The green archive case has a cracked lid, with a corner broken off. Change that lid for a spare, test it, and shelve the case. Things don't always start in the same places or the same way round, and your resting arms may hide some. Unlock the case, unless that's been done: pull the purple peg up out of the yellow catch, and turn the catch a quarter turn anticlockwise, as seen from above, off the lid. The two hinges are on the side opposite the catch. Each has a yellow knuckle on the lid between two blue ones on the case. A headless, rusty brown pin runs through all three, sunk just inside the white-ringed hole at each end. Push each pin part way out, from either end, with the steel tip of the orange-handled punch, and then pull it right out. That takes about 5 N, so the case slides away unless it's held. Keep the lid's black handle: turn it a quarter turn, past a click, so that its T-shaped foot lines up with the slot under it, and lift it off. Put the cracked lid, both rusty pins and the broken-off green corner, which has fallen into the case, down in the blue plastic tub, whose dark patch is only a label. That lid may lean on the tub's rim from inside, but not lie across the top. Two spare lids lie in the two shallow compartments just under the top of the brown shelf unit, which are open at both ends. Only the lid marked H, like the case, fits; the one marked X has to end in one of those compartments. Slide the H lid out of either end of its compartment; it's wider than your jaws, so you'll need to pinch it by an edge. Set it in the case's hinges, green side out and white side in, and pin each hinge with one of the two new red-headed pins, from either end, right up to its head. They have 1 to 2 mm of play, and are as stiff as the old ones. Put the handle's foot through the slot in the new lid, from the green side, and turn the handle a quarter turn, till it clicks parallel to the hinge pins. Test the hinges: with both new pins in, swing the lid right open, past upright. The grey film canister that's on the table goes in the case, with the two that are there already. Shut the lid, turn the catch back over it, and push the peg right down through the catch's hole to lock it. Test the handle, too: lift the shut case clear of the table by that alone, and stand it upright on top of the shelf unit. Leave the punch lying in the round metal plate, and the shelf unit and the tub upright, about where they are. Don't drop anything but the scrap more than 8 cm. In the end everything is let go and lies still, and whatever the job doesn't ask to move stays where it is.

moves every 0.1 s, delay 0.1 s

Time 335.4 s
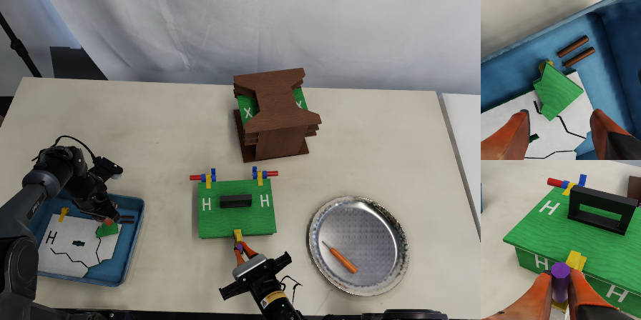C563 R504695294457543580588499547012 L420704315503599485583489446043

R500504501
R500505500
R501506500
R501506500
R501506500
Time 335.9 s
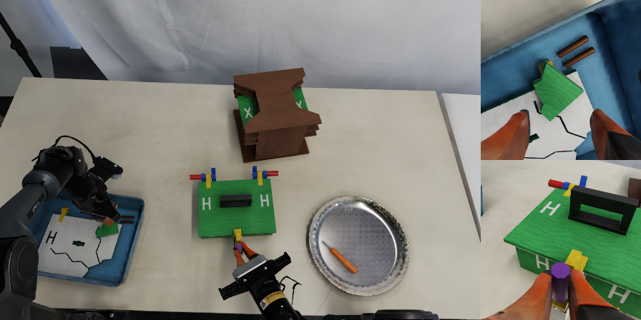C563 R503695294457541580588500547012 L420704315503599485583489446043

R501506500
R501506500
R502506500
R502506500
R501503500
R501500500
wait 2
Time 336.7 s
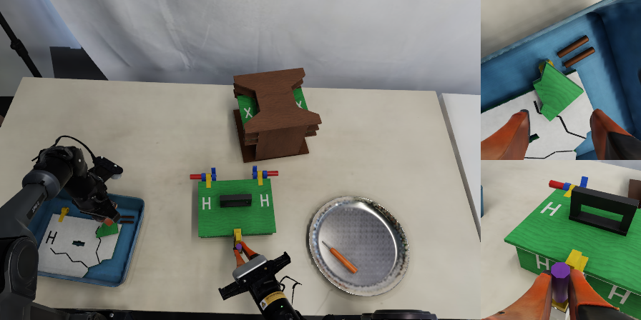C563 R503695294457541580588500548012 L420704315503599485583489446043

hold
hold
hold
hold
hold
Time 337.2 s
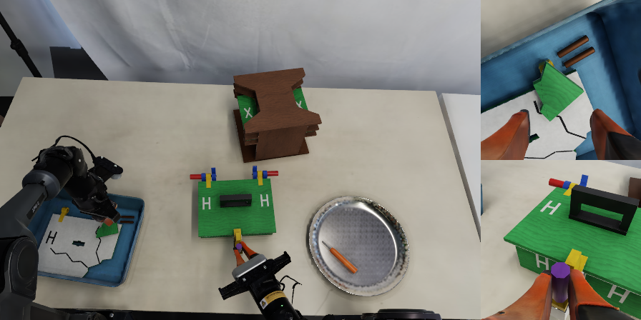C563 R503695294457542580588500547012 L420704315503599485583489446043

hold
hold
R500501499499500500538
R500501499499500500538
R500499500500500501529
R499495502502500501510
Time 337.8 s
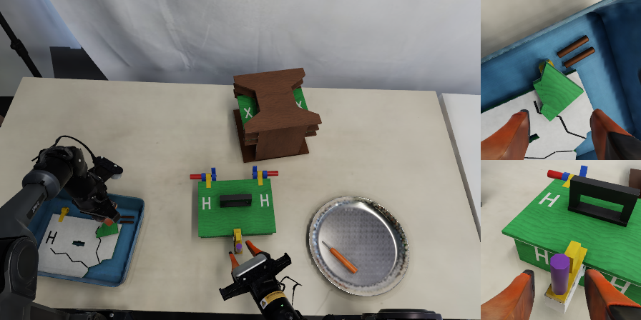C563 R504697294458545579588500547044 L420704315503599485583489446043

R499495502503500502500
R499495502
R500496502
R502496497
R504497493501499499500
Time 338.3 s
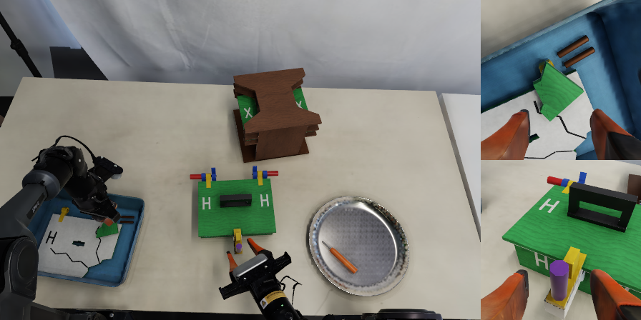C563 R504695294458543580588500547049 L420704315503599485583489446043

R506494490
R507491489
R507484491
R507478492
R505474493500500499500
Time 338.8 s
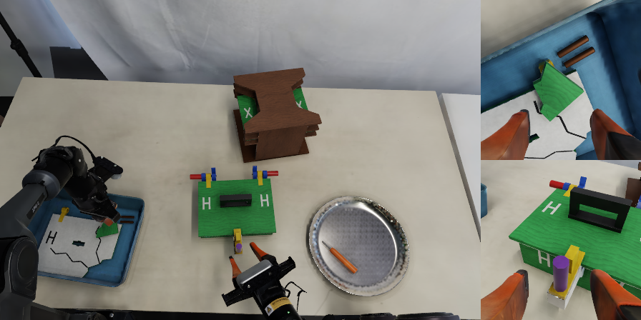C563 R506691291457542580588500547049 L420704315503599485583489446043

R502472492499499499500
R486470495495494501500
R472469497492490503500
R459465502492484505500
R453461506493480505500
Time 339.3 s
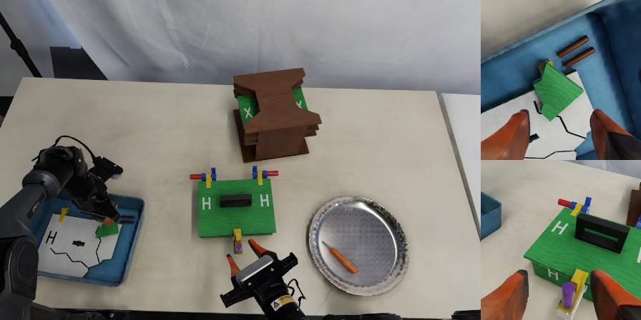C563 R502679290452544576586504552049 L420704315503599485583489446043

R453468511497477501500
R453475513500475497500
R460485516502474492500
R466494518502474489500
R474496521503474489500
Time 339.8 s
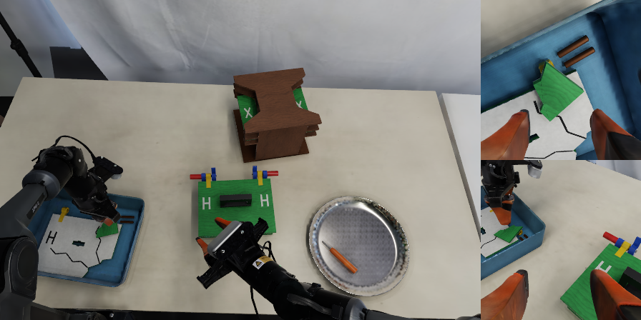C563 R486669298434548558569505573049 L420704315503599485583489446043

R479495522504473490500
R487493524505473492491
R494493525506473492491
R505496525505473492494
R512498525504474491500
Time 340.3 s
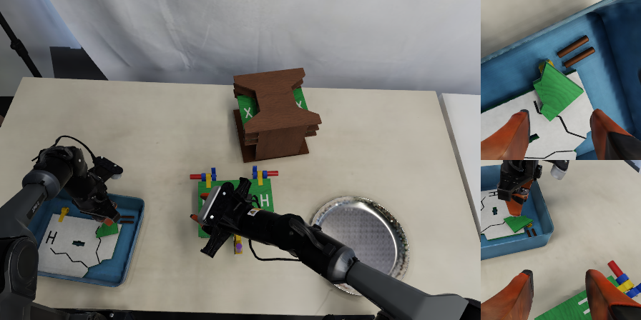C563 R482667311425555538542493591041 L420704315503599485583489446043

R520508522501475491500
R524516518498477491500
R520516512497482494500
R521518509495483495500
R521519507494484497500
